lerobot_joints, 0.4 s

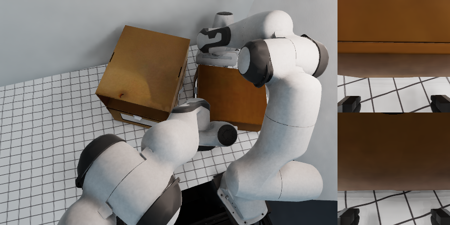R joints -24 45 8 -99 -4 121 -123, 546 -453 46, -37 16 -92, 46 89 -3, 78. L joints -61 39 -4 -114 51 159 -38, 256 -275 66, 31 -10 -94, -45 -89 -6, 78. Camera 73 -4 998, 33 -14 -93, -38 -93 0
{"right_j1.pos": -24.3, "right_j2.pos": 45.4, "right_j3.pos": 7.7, "right_j4.pos": -99.1, "right_j5.pos": -3.7, "right_j6.pos": 120.5, "right_j7.pos": -122.6, "right_grip.pos": 100, "left_j1.pos": -60.5, "left_j2.pos": 38.6, "left_j3.pos": -3.9, "left_j4.pos": -114.2, "left_j5.pos": 50.7, "left_j6.pos": 158.8, "left_j7.pos": -38.3, "left_grip.pos": 99}

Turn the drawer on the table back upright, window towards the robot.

{"right_j1.pos": -23.7, "right_j2.pos": 42.9, "right_j3.pos": 7.4, "right_j4.pos": -101.3, "right_j5.pos": -3.4, "right_j6.pos": 121.0, "right_j7.pos": -123.2, "right_grip.pos": 100, "left_j1.pos": -61.0, "left_j2.pos": 41.1, "left_j3.pos": -3.2, "left_j4.pos": -111.8, "left_j5.pos": 52.3, "left_j6.pos": 159.4, "left_j7.pos": -39.5, "left_grip.pos": 100}
